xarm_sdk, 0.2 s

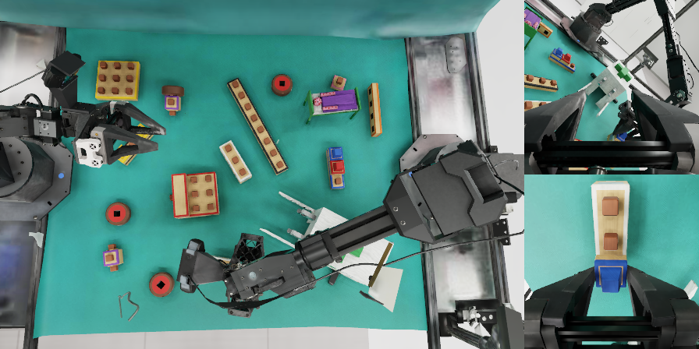R -209 -17 46, 0 0 -100, 99 -16 0, 30. L 27 145 235, -11 -99 -5, -71 4 70, 47. Camera -145 -12 826, 18 -5 -98, 0 -100 5
right.set_servo_cartesian([-209.0, -16.6, 46.2, -180.0, 0.0, 80.5])
right.set_gripper_position(395)
left.set_servo_cartesian([27.0, 144.8, 235.1, 94.0, -45.5, -8.9])
left.set_gripper_position(616)

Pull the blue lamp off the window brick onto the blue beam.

right.set_servo_cartesian([-206.9, -16.0, 80.6, -178.3, -2.1, 79.9])
right.set_gripper_position(0)
left.set_servo_cartesian([8.5, 133.3, 241.4, 89.7, -45.0, -9.6])
left.set_gripper_position(622)
